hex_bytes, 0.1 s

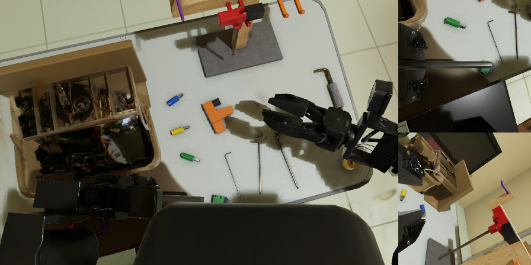R 157 633 209, -89 17 41, 44 52 73, 37. L -110 702 16, 38 92 1, -5 4 -100, 14. Camera 780, 0 97 23, 100 0 0

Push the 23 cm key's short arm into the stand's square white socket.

7FA7FF8068197D88298DD8137F87C97E681B818FFF
